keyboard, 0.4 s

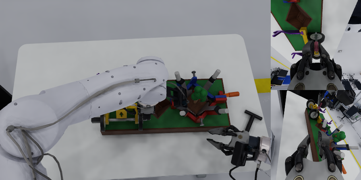R 243 862 208, -93 18 32, 21 -45 87, 22. L 34 844 282, 0 100 -2, 0 -2 -100, 13. Camera 1019, 0 92 39, 100 0 0

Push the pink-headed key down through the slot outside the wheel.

L> f2 x13
